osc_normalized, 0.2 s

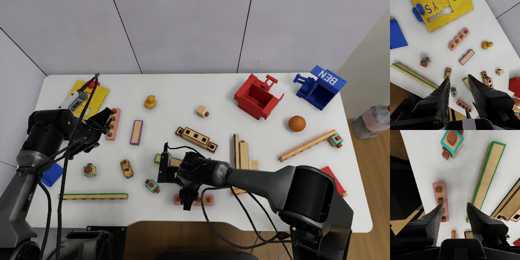R 168 56 62, 3 8 -100, 99 -11 2, 55. L 282 304 197, 26 -3 -96, 72 -66 21, 41. Camera 12 8 854, 40 3 -92, 0 -100 -4

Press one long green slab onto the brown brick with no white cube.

[0.163, 0.000, 0.044, 0.071, -0.016, -0.097, -0.11, -0.030, 0.140, -0.083, -0.014, 0.059, 0.110, 0.19]
